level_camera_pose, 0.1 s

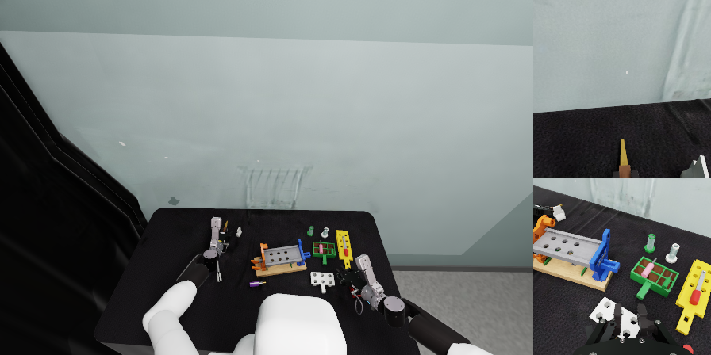R 328 1020 480, -42 47 78, 88 0 48, 18. L -187 1179 765, 10 42 90, 99 -1 -11, 14. Camera 1197, 2 71 70, 100 -3 0
R582755370458547578588500548018 L453795441510542590599499489014

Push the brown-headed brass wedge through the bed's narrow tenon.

R582755370458547578588500548017 L453792441510543590599499489000
